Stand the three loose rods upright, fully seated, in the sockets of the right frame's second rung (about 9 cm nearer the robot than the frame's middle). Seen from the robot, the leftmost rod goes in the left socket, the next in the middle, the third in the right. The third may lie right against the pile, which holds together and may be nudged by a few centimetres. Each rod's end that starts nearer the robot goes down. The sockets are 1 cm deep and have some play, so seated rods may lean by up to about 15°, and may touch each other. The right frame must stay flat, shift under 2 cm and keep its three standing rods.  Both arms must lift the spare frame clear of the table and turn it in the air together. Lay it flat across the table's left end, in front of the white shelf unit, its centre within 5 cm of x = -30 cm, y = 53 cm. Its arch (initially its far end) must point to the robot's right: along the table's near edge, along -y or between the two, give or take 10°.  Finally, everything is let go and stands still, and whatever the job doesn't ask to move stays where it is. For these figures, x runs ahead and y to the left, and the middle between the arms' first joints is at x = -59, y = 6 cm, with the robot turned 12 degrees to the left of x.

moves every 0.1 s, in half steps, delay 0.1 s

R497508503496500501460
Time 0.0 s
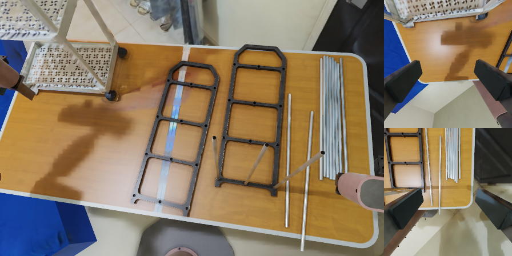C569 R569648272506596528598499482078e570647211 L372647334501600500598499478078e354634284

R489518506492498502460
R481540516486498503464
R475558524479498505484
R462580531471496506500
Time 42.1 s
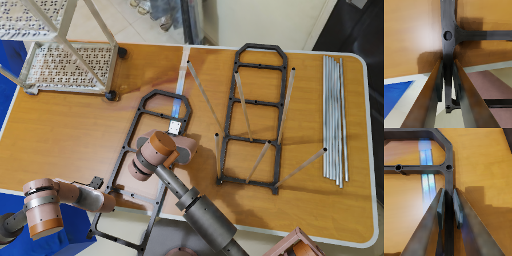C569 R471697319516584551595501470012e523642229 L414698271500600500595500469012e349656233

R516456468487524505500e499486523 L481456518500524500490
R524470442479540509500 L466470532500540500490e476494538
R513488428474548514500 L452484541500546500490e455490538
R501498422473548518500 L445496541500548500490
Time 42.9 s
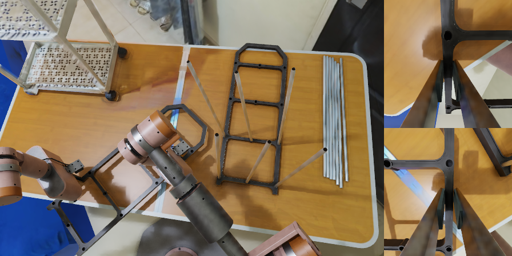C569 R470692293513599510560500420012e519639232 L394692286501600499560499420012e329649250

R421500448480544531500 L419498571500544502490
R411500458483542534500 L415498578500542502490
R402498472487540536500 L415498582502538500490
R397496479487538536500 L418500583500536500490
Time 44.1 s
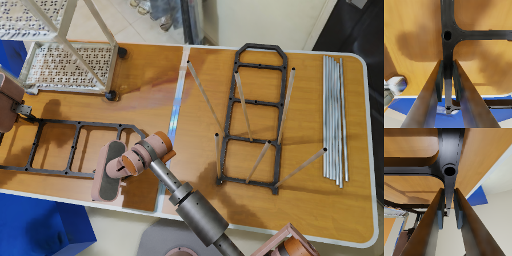C569 R406691289434574510487501401012e519641229 L348692337501600500486500401012e298620272

R464542506502508518500 L472542520
R491542498 L489540506
R500532498 L496530501
R500520498 L498520498
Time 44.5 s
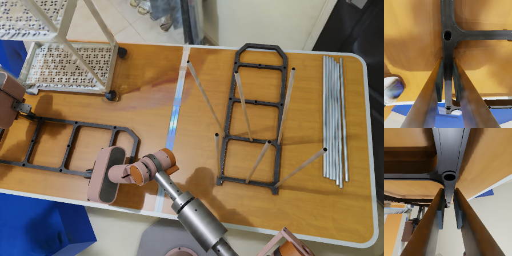C569 R401699289428568513483500401012e519642227 L344700340501600499483499401012e298620272

R500510500 L498508500
R500504500
hold
hold
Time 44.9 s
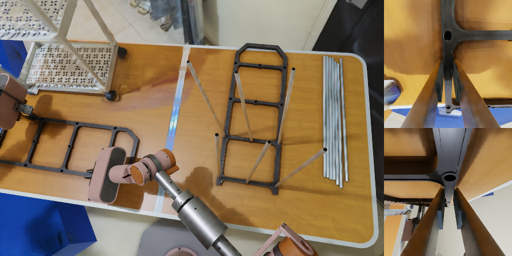C569 R401699290428568513483500401012e519642229 L344701340501600499483500401012e298621272

hold
R502502500500500500540 L500500500500498500540
R502500500500500500540 L500500500500498500540
R500490500500500500524 L500490500500502500530
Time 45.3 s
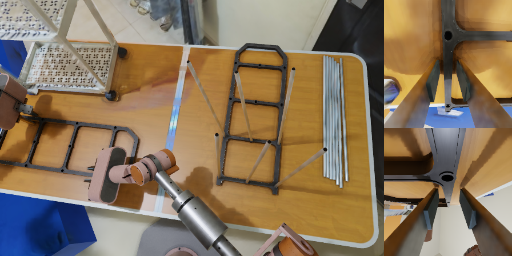C569 R401699290428568513483500401051e519642229 L344701340501600499485499401049e298620272

R500480500 L500482500500502500506
R508458498 L500460498
R516440497e513508493 L499438494
R526436496e518510490 L498430492
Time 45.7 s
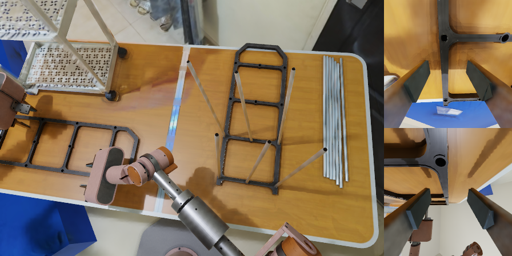C569 R402692289428568513484501401054e522642229 L344694338500600498485498401054e296619272

R534436497 L497432488
R528456498 L498452492
R516474499 L499470496
R506488499 L500486498
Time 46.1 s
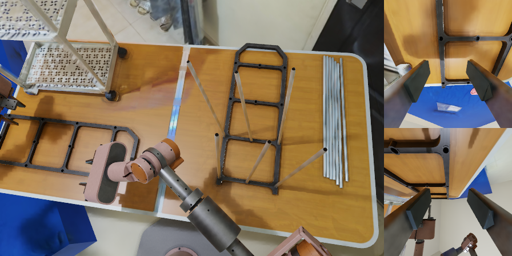C569 R407683288428568512483500401054e525644228 L344684336500600498485498401054e293615273

R502496500
hold
hold
hold
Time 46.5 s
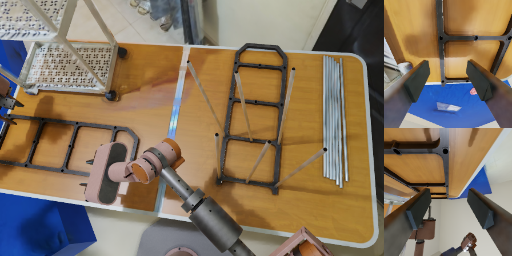C569 R407682287428568512483500401054e526644228 L344683336500600498485499401054e293614273

hold
hold
hold
hold
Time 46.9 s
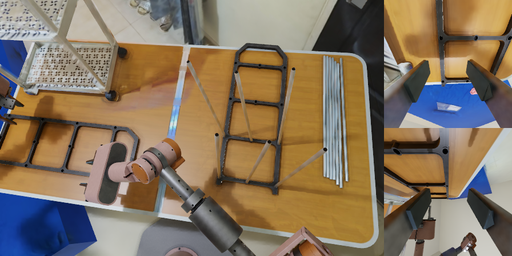C569 R407682287428568512483500401054e526644228 L344683336500600498485499401054e293614273

hold
hold
hold
hold
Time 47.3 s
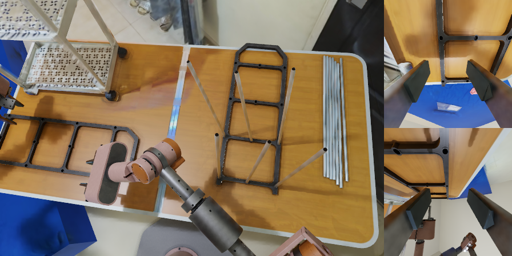C569 R407682287428568512483500401054e526644228 L344683336500600498485499401054e293614273

hold
hold
hold
hold
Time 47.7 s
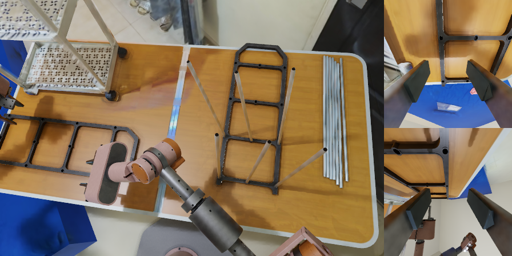C569 R407682287428568512483500401054e526644228 L344683336500600498484499401054e293614273

done
